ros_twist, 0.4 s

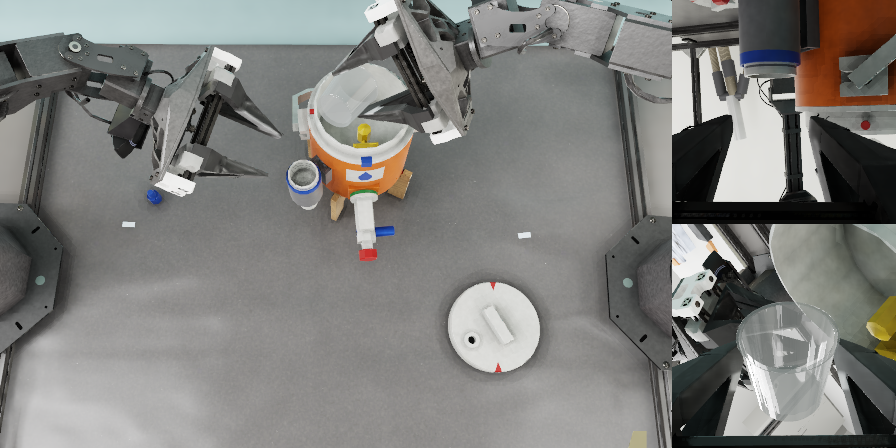R 163 -25 254, 1 79 -61, -54 -51 -67, 47. L 110 74 206, -21 -84 -51, 96 -27 6, 41. Camera -145 -12 810, 28 1 -96, 2 -100 0

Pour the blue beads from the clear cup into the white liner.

right_twist: {linear: {x: 0.000, y: 0.000, z: 0.000}, angular: {x: 0.00, y: 0.00, z: 0.00}}
right_gripper: {position: 0.044}
left_twist: {linear: {x: 0.000, y: 0.000, z: 0.000}, angular: {x: 0.00, y: 0.00, z: 0.00}}
left_gripper: {position: 0.041}
